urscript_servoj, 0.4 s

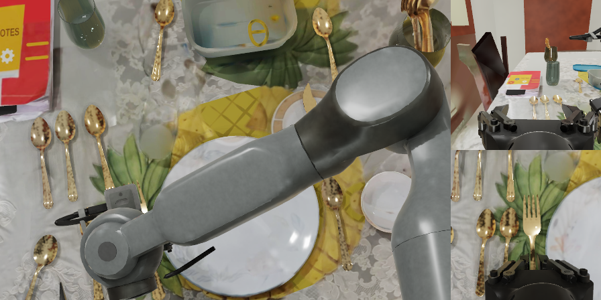R joints 17 77 -80 103 157 12 73, 339 55 27, 15 -1 -99, -3 -100 0, 15. L joints 124 -74 -38 -135 -10 -3 1, 300 219 158, 95 -14 -27, -15 -99 -1, 89. Camera 155 -22 1174, 25 -8 -97, -29 -96 0
servoj([0.3010, 1.3458, -1.4023, 1.8021, 2.7469, 0.2096, 1.2686]) # right
rq_move(211) # right
servoj([2.1689, -1.2930, -0.6572, -2.3527, -0.1812, -0.0441, 0.0118]) # left
rq_move(0) # left

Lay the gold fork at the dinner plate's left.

servoj([0.2329, 1.3387, -1.3789, 1.7785, 2.7009, 0.2081, 1.2794]) # right
rq_move(175) # right
